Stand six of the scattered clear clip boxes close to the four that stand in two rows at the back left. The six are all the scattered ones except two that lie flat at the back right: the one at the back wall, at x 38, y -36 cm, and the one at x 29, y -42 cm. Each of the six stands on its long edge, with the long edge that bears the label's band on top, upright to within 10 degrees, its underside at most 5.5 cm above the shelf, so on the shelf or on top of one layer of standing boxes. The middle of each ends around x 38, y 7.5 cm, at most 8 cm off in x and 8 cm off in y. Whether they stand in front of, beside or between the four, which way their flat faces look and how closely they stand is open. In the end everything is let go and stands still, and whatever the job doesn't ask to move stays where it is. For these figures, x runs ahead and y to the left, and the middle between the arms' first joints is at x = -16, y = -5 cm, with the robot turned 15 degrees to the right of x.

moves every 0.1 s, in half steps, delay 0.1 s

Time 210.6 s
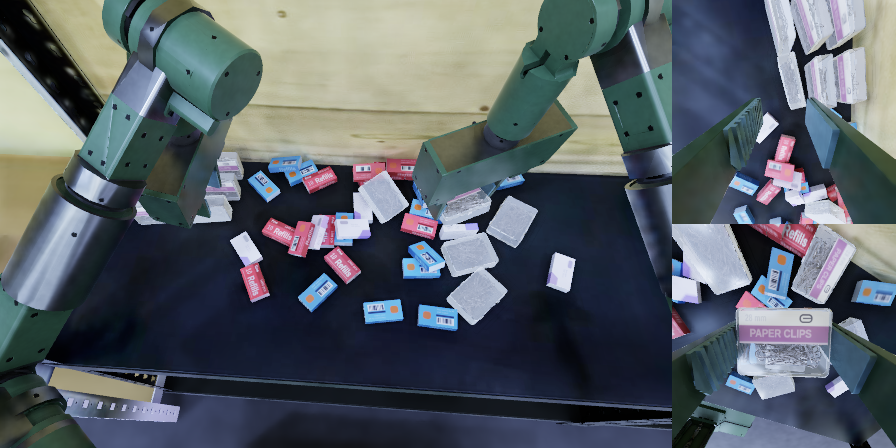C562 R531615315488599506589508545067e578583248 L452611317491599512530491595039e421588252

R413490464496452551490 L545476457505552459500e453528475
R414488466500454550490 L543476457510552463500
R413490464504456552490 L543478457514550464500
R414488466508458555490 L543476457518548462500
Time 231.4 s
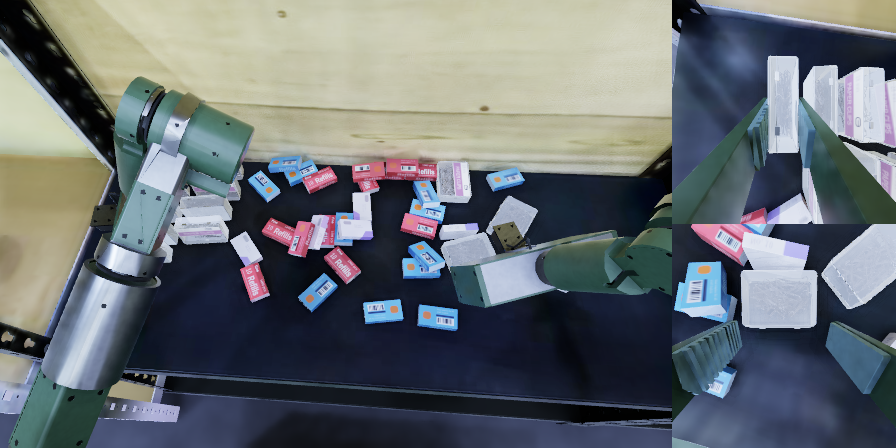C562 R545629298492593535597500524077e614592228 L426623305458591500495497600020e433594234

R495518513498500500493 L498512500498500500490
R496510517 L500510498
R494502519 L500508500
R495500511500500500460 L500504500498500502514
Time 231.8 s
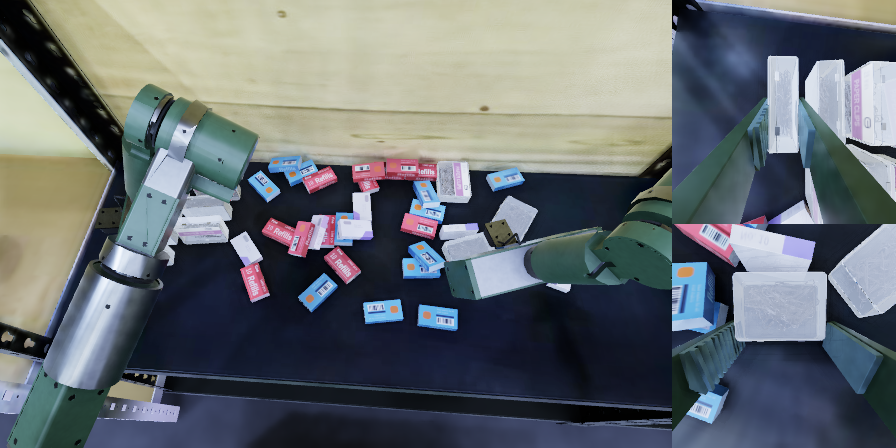C562 R544632301492594534597500523071e613593228 L426625305458591500495498600020e432594234

R498498502500500500460 L500502500498500500513
R500500500500500500460 L500500500500500500507
R500500500500500500460
R500500500500500500460
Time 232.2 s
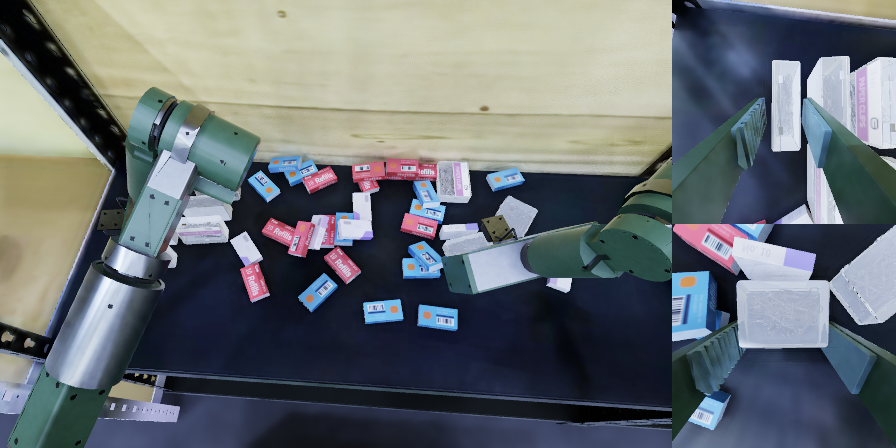C562 R543632302492594534597500523066e612592229 L426626304458591499495499600033e432594234

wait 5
R502486498504500500490 L498480500504500498500
R503472494506498501490 L498458502510502497500
R495448493505508509490 L542448499516522484507
R489428495504518516490 L582448493519542472507
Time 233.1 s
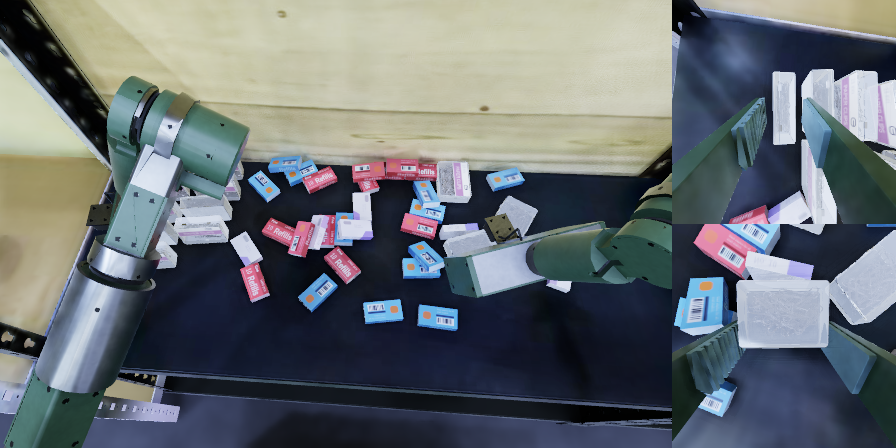C562 R543627301491593537597501523066e612592229 L427620305461592505498494600035e432595233

R468442502493540529490 L611462487520554467500
R453464507480558540490 L625474488523560469500
R447474508475560541490 L627478487527560475500e471526457
R447478508472560539490 L625480486530560476500e448530466
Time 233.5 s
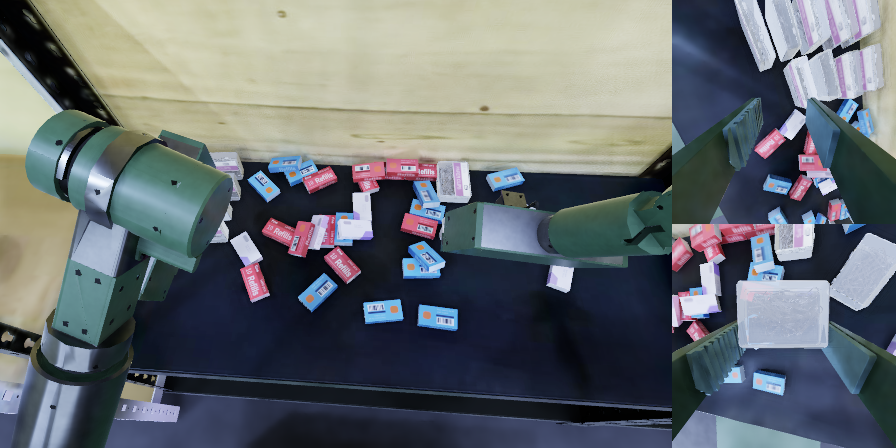C562 R535616302480592533594527482066e601594230 L455611303494593535540470587040e431599223

R447476508470560538490e405512497 L625480486536560482500
R447476508468560536490e403508497 L625476486543558485500
R445476508466562536490 L627478483545556489500
R445476508466560534490 L623478488549552490500e437520473
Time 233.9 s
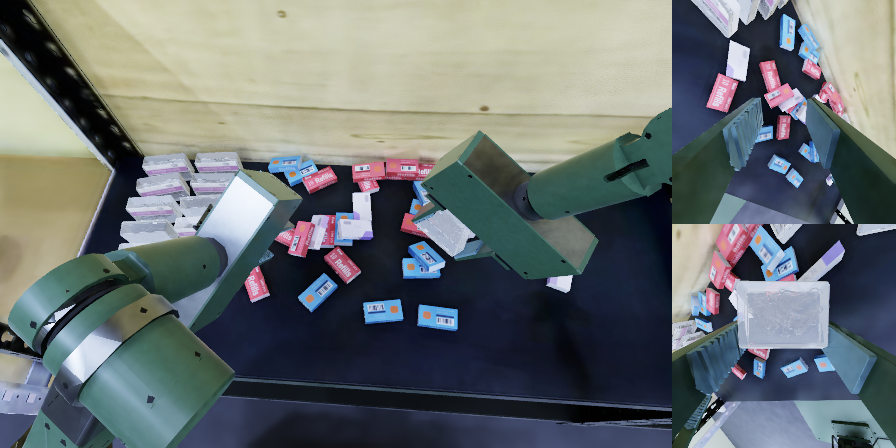C562 R526612304468592525569540440066e584596230 L479606300522580556563445555040e422604216

R451478508467554528490 L621478486552546494500
R457480507469548524490 L615478487552540496500
R468484506476534519490 L583486488540530499500e491508455
R478490503483520512490 L551492492528518501500e513506442
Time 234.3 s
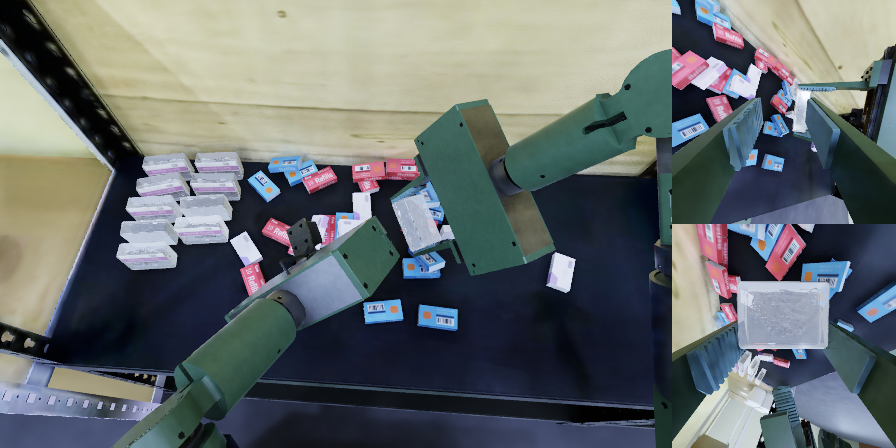C562 R517608305458589517531532411066e570594231 L504601298546555570571430508040e411607212

R490496501493510505490 L527498493512506499500
L506502497
hold
hold
